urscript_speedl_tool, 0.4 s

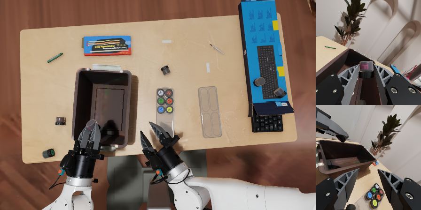R -25 679 -22, -55 33 76, 62 -46 64, 49. L -209 669 -15, 13 18 98, 86 -52 -2, 32. Camera 875, 1 100 9, 100 -1 0

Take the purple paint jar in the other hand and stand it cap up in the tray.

speedl(in_tool([0.053, -0.018, 0.005, -0.16, 0.40, -0.27]), a=5) # right
rq_move(101) # right
speedl(in_tool([-0.099, 0.088, 0.073, 0.40, -0.58, -0.79]), a=5) # left
rq_move(255) # left
